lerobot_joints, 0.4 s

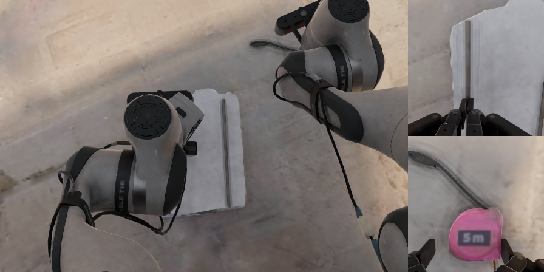R joints -14 41 13 -102 -10 139 -13, 645 -256 20, -3 3 -100, 27 -96 -4, 89. L joints -25 11 8 -133 -4 142 -7, 489 85 117, -4 -1 -100, -13 -99 1, 7. Camera 351 31 1180, 16 -3 -99, -17 -99 0
{"right_j1.pos": -14.4, "right_j2.pos": 41.2, "right_j3.pos": 13.0, "right_j4.pos": -101.6, "right_j5.pos": -10.3, "right_j6.pos": 139.4, "right_j7.pos": -12.6, "right_grip.pos": 100, "left_j1.pos": -24.5, "left_j2.pos": 11.2, "left_j3.pos": 7.7, "left_j4.pos": -132.8, "left_j5.pos": -3.9, "left_j6.pos": 141.7, "left_j7.pos": -6.7, "left_grip.pos": 7}

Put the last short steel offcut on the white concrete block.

{"right_j1.pos": -12.6, "right_j2.pos": 42.2, "right_j3.pos": 11.3, "right_j4.pos": -100.4, "right_j5.pos": -12.1, "right_j6.pos": 141.0, "right_j7.pos": -11.7, "right_grip.pos": 100, "left_j1.pos": -25.0, "left_j2.pos": 14.0, "left_j3.pos": 7.6, "left_j4.pos": -132.8, "left_j5.pos": -3.7, "left_j6.pos": 146.4, "left_j7.pos": -8.1, "left_grip.pos": 0}
